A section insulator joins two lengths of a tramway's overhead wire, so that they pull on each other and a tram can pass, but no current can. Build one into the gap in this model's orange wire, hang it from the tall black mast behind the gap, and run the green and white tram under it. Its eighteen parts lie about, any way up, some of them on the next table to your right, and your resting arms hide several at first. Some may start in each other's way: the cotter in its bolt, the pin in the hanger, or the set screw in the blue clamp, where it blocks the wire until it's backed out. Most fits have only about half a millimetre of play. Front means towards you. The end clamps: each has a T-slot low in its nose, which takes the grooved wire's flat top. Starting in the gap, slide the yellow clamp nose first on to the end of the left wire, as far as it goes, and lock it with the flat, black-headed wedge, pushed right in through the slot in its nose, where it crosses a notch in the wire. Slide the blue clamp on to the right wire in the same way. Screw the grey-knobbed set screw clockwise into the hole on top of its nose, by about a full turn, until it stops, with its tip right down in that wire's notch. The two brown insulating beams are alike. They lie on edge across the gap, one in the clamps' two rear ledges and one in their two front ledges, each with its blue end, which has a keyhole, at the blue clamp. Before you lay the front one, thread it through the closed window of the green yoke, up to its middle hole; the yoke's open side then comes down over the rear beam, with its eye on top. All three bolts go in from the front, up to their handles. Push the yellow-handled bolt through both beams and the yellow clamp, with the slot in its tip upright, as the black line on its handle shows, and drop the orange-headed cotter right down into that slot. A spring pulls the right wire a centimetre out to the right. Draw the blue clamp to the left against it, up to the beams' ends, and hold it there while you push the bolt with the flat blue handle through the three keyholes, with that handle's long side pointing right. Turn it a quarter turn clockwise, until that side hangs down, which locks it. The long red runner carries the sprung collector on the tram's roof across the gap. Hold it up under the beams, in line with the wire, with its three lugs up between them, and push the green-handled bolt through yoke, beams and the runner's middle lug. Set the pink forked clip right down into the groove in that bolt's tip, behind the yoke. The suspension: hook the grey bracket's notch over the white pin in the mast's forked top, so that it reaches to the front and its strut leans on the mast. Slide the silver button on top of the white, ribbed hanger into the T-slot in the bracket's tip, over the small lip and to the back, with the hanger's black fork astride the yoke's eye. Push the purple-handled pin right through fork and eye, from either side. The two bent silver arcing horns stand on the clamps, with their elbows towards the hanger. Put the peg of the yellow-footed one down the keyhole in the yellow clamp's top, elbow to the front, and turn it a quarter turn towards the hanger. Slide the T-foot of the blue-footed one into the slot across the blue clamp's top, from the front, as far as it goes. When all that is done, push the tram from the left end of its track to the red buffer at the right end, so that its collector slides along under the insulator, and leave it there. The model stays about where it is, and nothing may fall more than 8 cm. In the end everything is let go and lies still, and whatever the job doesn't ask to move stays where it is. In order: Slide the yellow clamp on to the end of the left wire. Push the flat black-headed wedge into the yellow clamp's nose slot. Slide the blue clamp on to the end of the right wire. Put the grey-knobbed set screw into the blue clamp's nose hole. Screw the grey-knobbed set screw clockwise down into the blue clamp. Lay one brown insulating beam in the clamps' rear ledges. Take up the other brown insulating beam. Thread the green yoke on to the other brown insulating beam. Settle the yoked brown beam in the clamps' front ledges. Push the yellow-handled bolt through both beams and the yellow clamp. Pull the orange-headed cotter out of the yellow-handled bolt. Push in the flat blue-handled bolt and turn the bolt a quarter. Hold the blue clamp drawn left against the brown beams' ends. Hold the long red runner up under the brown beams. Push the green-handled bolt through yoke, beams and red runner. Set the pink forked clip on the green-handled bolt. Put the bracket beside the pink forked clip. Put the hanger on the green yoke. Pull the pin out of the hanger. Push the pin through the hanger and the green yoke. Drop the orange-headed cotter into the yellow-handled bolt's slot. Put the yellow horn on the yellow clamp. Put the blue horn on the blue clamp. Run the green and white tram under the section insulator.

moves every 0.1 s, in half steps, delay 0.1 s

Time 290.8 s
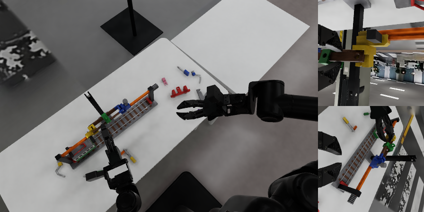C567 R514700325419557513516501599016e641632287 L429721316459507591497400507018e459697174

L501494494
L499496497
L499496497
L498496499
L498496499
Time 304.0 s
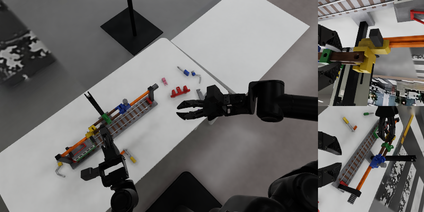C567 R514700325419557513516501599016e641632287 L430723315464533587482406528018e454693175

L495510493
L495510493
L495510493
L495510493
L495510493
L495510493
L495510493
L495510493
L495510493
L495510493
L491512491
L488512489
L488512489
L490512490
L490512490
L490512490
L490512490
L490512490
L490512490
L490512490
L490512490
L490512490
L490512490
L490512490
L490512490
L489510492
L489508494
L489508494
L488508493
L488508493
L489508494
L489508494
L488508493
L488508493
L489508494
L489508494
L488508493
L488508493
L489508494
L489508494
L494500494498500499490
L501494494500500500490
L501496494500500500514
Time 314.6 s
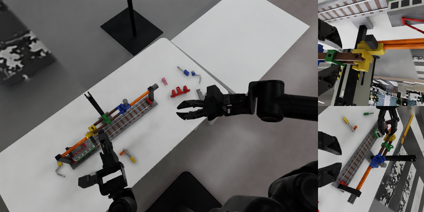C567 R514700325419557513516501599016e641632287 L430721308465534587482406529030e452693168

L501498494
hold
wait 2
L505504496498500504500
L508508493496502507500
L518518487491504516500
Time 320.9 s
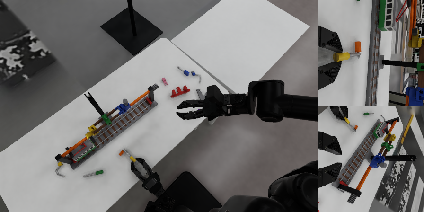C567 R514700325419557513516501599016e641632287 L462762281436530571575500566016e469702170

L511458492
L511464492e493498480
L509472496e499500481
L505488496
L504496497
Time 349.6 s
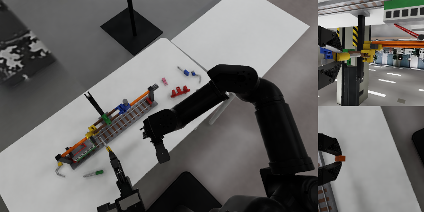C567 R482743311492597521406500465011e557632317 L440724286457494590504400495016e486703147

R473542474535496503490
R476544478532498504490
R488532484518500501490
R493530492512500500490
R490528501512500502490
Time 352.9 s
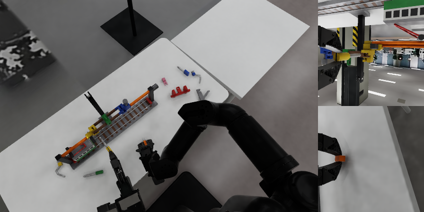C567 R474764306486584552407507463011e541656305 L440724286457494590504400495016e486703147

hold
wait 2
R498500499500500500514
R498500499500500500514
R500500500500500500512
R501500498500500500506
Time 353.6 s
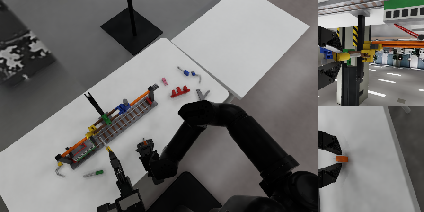C567 R474764306486584552407507463020e541657305 L440724286457494590504400495016e486703147

hold
hold
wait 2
R501494498
R500488496
R502476492
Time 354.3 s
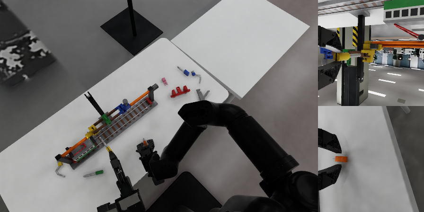C567 R474764305486584552407507463023e541656305 L440724286457494590504400495016e486703147

R502468492
R500466491
R499466490e513492509
R499472493e513498509
R502482492
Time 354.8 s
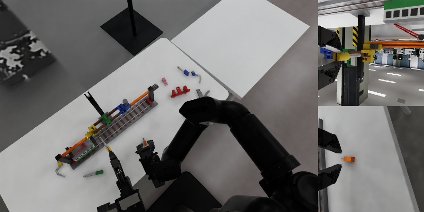C567 R475756303486584552407507463023e541654307 L440724286457494590504400495016e486703147

R501490494
R500494500
R498496504
R498498504
R498498504
R498498504
R498498504
hold
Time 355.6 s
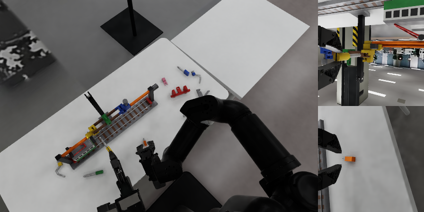C567 R475755302486584552407507463023e542653308 L440724286457494590504400495016e486703147

hold
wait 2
R504496502498502504500 L499500502
R505494503495506504500 L495500504
R511488506491512509500 L492500510503500499490
R513482505486516513500 L491502513
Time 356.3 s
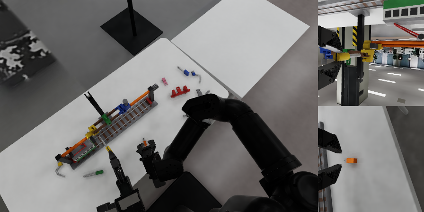C567 R476754303485585551406504466023e545653309 L440724286457493590504400495016e486703147

R521478507481520514500 L490500515
R521474507477524517500 L488498514e479500514
R520470509478526520500 L490498510e479498509
R519472506478526520500 L495498509
R521472507477524517500 L500500504
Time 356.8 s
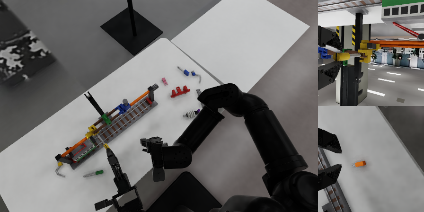C567 R481747306482590539402486487023e559652315 L437723289456493590504400494016e483704150

R520472509479524518500
R519470511478526520500
R521472507478526520500
R520468509479526518500
R521470507479524518500 Le487498499
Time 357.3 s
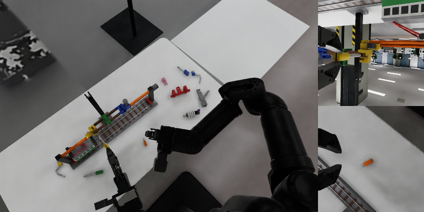C567 R486740310474593526406470514023e576653317 L437724289456493590504400494016e482704150

R519470511478524520500 Le484498500
R519470511478526520500
R518468512479526518500
R519468511479524518500
R518468512480526519500
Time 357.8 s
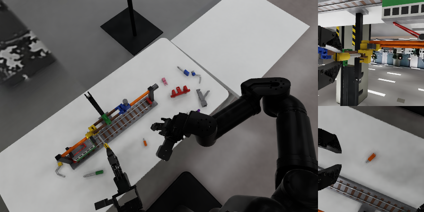C567 R492733313464592515417461541023e593652316 L437724289456493590504400494016e481703150

R518468512480526519500
R518468512479524518500
R519468515479524518500
R519466515480526519500
R519468515480526519500
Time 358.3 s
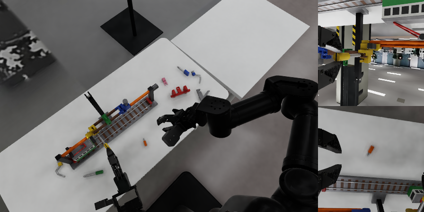C567 R497726316452587507437460566023e607648312 L437724289457493590504400494016e480703150

R519468515480524519500
R520468518480524519500 Le488498500
R522470519479526518500 Le487498499
R523470520480526516500
R523470520481526517500
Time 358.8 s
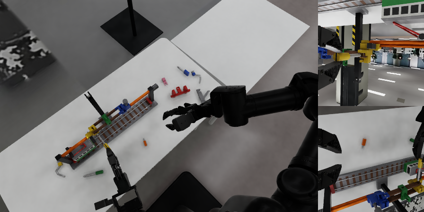C567 R502717319439579504460466585023e620639307 L437724289456493590504400494016e479703150

R522472519480526519500
R523474517479526518500
R525476516480526516500
R525476516480526516500
R526476514478524515500
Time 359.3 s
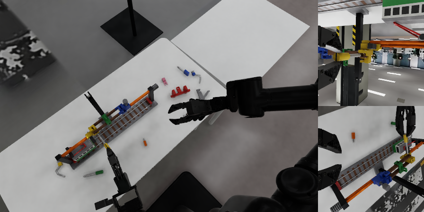C567 R506709323427569506487478597023e629630301 L437724289457493590504400494016e479703150

R518490510486514508500
R514492508489514508500
R512486507487516511500
R516486509488516509500
R510494503493508505500
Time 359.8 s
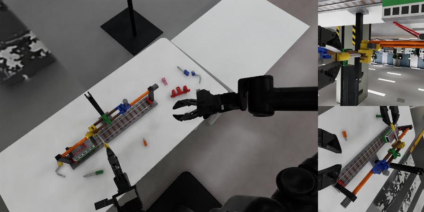C567 R510704326422562509504491599023e634625296 L437724289456493590504400494016e479703150

R508494502494506503500
R508492502492508507500
R509492505492510507500
R510496503493510505500
R507494504493508505500
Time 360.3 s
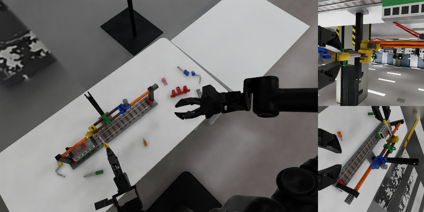C567 R512702328419558511512497599023e636623293 L437724289456493590504400494016e479703150

R506494501493506505500
R504496500
hold
hold
hold
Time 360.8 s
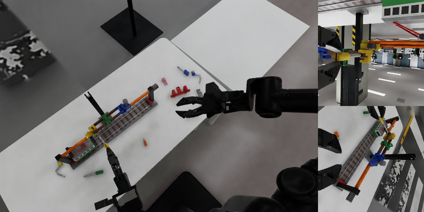C567 R513700328418556512515501599023e637622292 L437724289456493590504400494016e479703150

R499502497
R501502498
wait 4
L499500502
L496500503496500498490
L494500506
L492498507
L491500509
L492502510
L492502511
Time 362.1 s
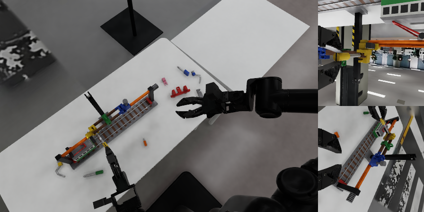C567 R513701328418556512515501599023e637622292 L436723290456494590504400495016e478703151

L491502513
L492502510
L493500508
L493502508
L494502506
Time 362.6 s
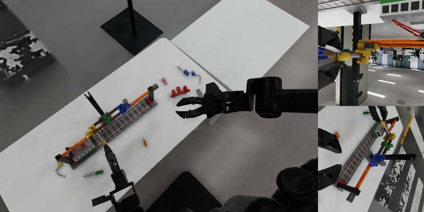C567 R513701328418556512515501599023e637622292 L434723293457494590504400495016e477703153

hold
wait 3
L497500501
L495500504
L492500507
L490500510498500499490
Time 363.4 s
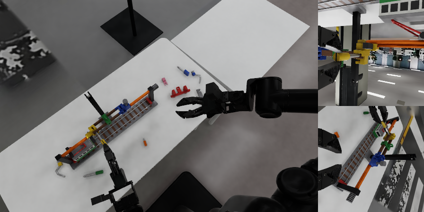C567 R513701328418556512515501599023e637622292 L433723294456495590503400496016e477703155

L489500512
L489500512
L494500506
L494500506
L492502510
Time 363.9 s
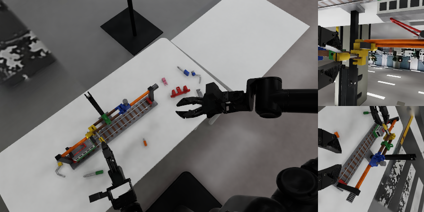C567 R513701328418556512515501599023e637622292 L431723296456495590503400496016e475703157

L493500508
L495500504
L495502504e485496506
L497500505e486496504
hold
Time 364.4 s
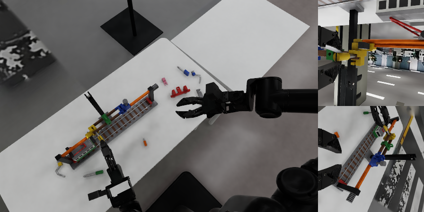C567 R513701328418556512515501599023e637622292 L430723298456495590502400496016e474703159

hold
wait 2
L500502500500498500490
L497502501498494499490
L493502508
L490502510
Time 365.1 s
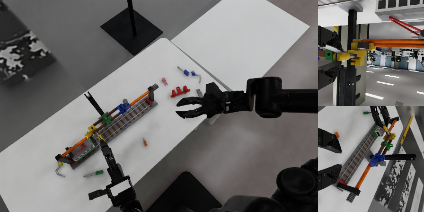C567 R513701328418556512515501599023e637622292 L430723299455496589503400497016e474703160

L489502512
L489502512
L490502510
L491502509
L491502509e485496510
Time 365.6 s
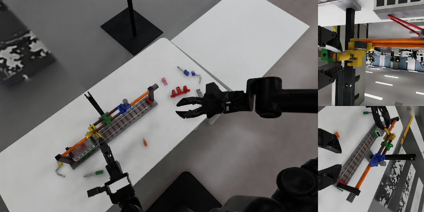C567 R513701328418556512515501599023e637622292 L427723301454496589503400497016e473703163

L492502507e484494509
L495502504
hold
hold
hold
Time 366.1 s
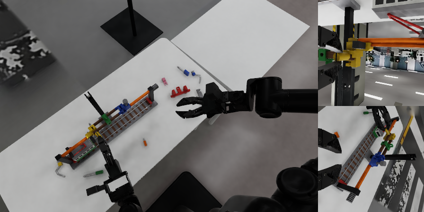C567 R513701328418556512515501599023e637622292 L426723302454496589503400497016e471702164

hold
L497500501500500500514
L497500501500500500511
L497500501500498500509
hold
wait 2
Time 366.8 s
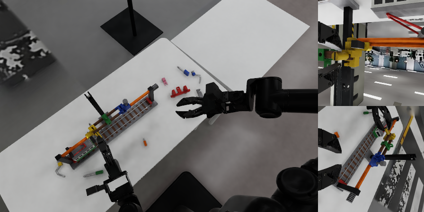C567 R513701328418556512515501599023e637622292 L426723303454496588503400497025e471702164

hold
L507502492
L509502484
L511502476
L511502476
L509502480
L507502483
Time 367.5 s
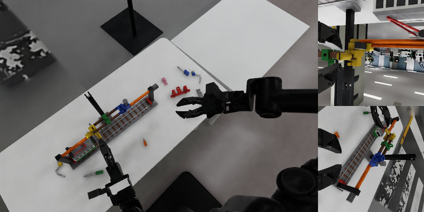C567 R513701328418556512515501599023e637622292 L428724299454496589502400497025e472703161

L505500487
L505500487
L506498485
L506500485
L503500490
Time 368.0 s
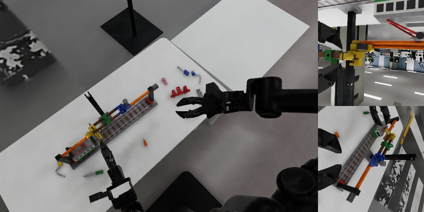C567 R513701328418556512515501599023e637622292 L430724296454496589502400497025e473702158

L500500496
L499498497
L499498497
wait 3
R504506509500504500507 L498498495498502504500
R507514520500508500507 L499496490494504506500
R516528541499512502506 L498492483491508513500
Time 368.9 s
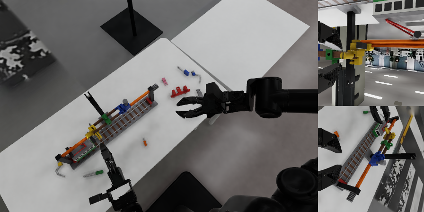C567 R514701329418556513517501599026e637622292 L430723294454496589504400498025e472702155

R521538553497516501500 L501488478489510517500
R517532539498512499500 L501494485492508511500
R516530538497512501500 L506494485490508510500
R519534549498516504500 L506492481487510516500
R526544560497520501500 L500488475488510518500
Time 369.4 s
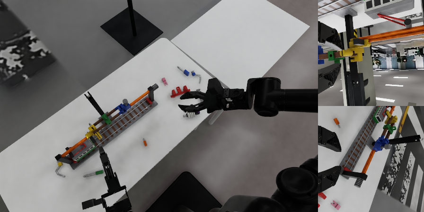C567 R518708340419555522528502596030e635624294 L429721289460499592517402506025e466698149

R516530534497512501500 L503494486492508510500
R515528535497512501500 L503496486490508510500
R519534549497514501500 L504494480488510514500
R525542559497518501500 L498490474488510518500
R515528535500512500500 L501494485492506511500
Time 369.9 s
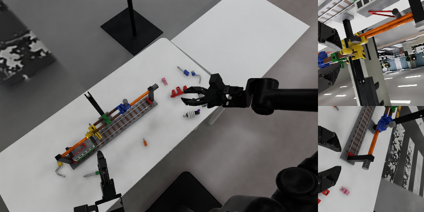C567 R522715351422555531539504592030e634628296 L428719285467502594529405513025e459693142

R515530535500512500500 L501494485492506511500
R517534548499514502500 L503490481488510514500
R525544559496518503500 L498490474486510517500
R516528536497512501500 L499492486492506511500
R517528535498512499500 L499492486492506511500
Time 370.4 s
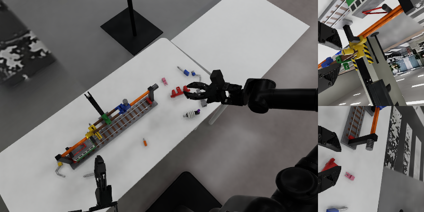C567 R528723364426554541552506585030e630633299 L428716279473508596543412519025e453685135

R519534549497516501500 L502492480488510514500
R525542559497518501500 L498488474488510518500
R515528535499510502500 L499490486493506512500e491480484
R515528535499512502500 L499492486492506511500
R520536547497516501500 L501492478488508514500
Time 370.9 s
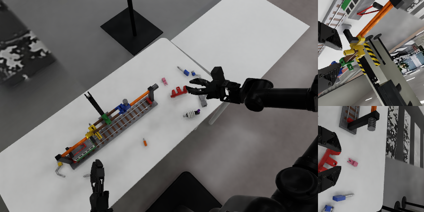C567 R532729374430554548560508579030e627638302 L428714275478512597554419523025e448679131

R525544559497518501500 L497486473486510517500
R516526538500512500500 L499492486492506511500
R515528535500510500500 L499492486492506511500
R518534546499514502500 L500492479490508515500
R524542556497518501500 L496488475487510520500
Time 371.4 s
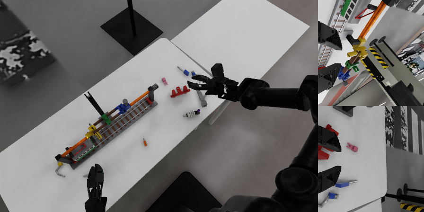C567 R537737387437553556570510570030e622644305 L428712269483520597566429526025e444669126

R515528535497512501500 L499492486492506511500
R512528536499510502500 L500490484491506513500
R513538546499514502500 L499488477486510517500
R516542550497514501500 L496486475486510517500
R511540547498512499500 L495482472486512522500
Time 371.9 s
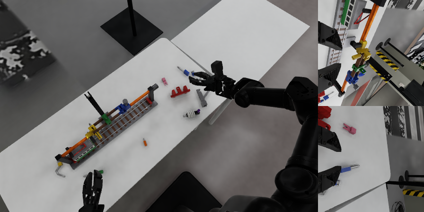C567 R541746398443553563578512561030e615652307 L427710263487528595577442527025e439657123

R511542547500512500500 L496482466483514527500
R500534530499506502500 L493478462479514530500
R497524519 L495478463480514528500
R499510511 L495476463480516528500
R498504504 L496480461479516530500
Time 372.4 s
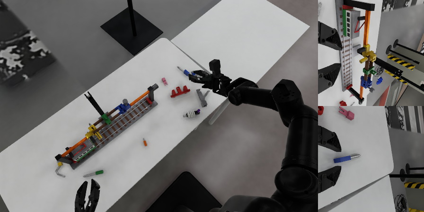C567 R542753406447553566582513556030e607659309 L426706254491541591591466525025e436637120

L496480466482514529500
L498484471486512522500
R496500498 L496486477489510517500
R496500498 L497490489494504511500
L499492490495504509500
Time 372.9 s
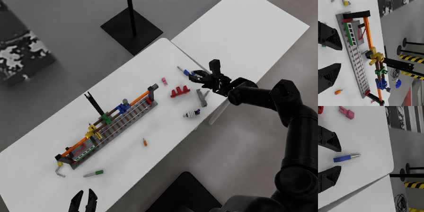C567 R542753406447553566582513556030e607659309 L426703246491551586598487518025e436620120

L498492487492504510500
L496492486492504511500
L497492489494506511500
L497494494496504507500
L498494492497502505500
